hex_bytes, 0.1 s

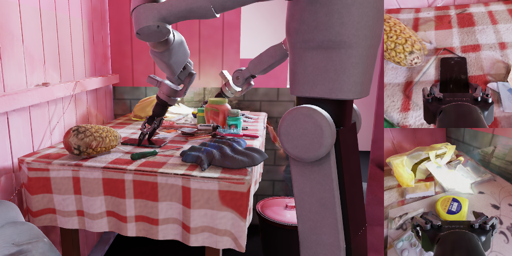R 56 295 1786, -60 63 49, 64 1 77, 101. L -180 320 1271, -46 87 15, 31 1 95, 75. Camera 329, 0 21 98, 100 0 0

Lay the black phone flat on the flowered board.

84F7EA78480080080000081C80A7BB800800800AAE
